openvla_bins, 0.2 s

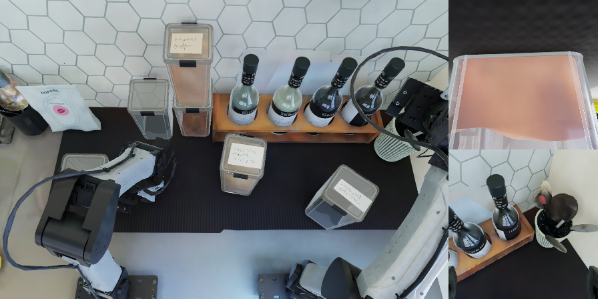R 372 -78 554, 35 -34 87, 87 46 -17, 98. L -315 110 849, -77 27 59, 1 91 -41, 92. Camera 881, 4 -41 -91

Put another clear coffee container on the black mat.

128 128 128 128 128 128 255 128 129 128 128 128 128 255
